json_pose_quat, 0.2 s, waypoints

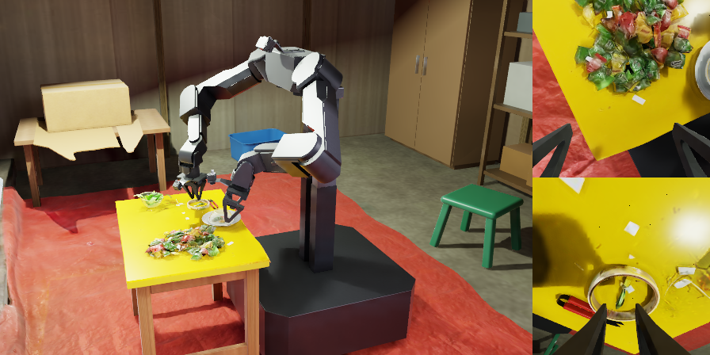R 436 -157 46, -10 -8 -99, 64 -77 -1, 27. L 408 214 130, 30 -14 -94, -43 -90 0, 99. Base. Camera 835 1691 807, -33 -88 -34, -94 35 0
{"right": {"position": [0.436, -0.157, 0.046], "rotation": [0.019, 0.938, 0.340, -0.061], "gripper": 0.027}, "left": {"position": [0.408, 0.214, 0.130], "rotation": [0.038, 0.962, -0.215, 0.164], "gripper": 0.099}, "base": [0.000, 0.000, 0.000]}

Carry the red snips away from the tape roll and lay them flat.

{"right": {"position": [0.435, -0.156, 0.062], "rotation": [0.015, 0.912, 0.407, -0.052], "gripper": 0.028}, "left": {"gripper": 0.100}}
